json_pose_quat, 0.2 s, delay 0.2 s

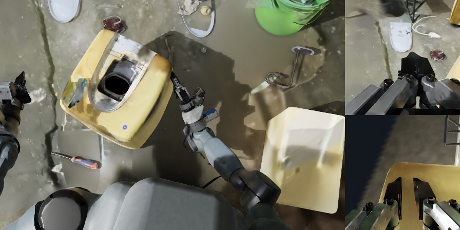R 503 117 283, 67 61 43, 32 29 -91, 15. L 337 568 433, 88 24 -42, 26 -97 0, 0. Camera 104 17 1443, 20 5 -98, 23 -97 0
{"right": {"position": [0.503, 0.117, 0.283], "rotation": [0.772, -0.491, 0.214, -0.340], "gripper": 0.015}, "left": {"position": [0.337, 0.568, 0.433], "rotation": [0.070, -0.834, -0.112, -0.535], "gripper": 0.000}}

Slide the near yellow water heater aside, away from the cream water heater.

{"right": {"position": [0.503, 0.123, 0.288], "rotation": [0.777, -0.490, 0.211, -0.335]}, "left": {"rotation": [0.070, -0.835, -0.112, -0.534]}}
